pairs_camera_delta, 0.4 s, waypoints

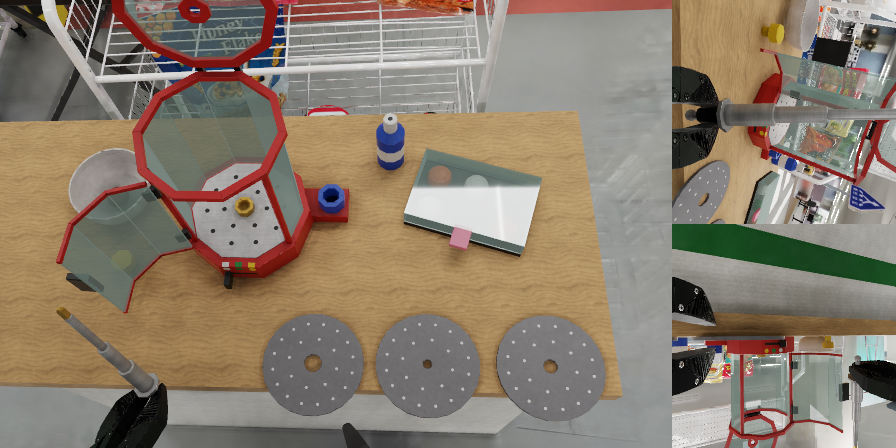R 19 276 812, -47 -78 41, -9 -43 -90, 23. L -236 217 798, 39 -73 56, 88 11 -47, 12. Camera 851, -9 -43 -90

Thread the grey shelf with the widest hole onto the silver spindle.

R: position x=+0 y=+0 z=+0 rotation rx=-0.1 ry=-0.3 rz=+0.1 grip=+1 | L: position x=+70 y=-11 z=+3 rotation rx=+11.5 ry=+2.7 rz=+15.9 grip=-12
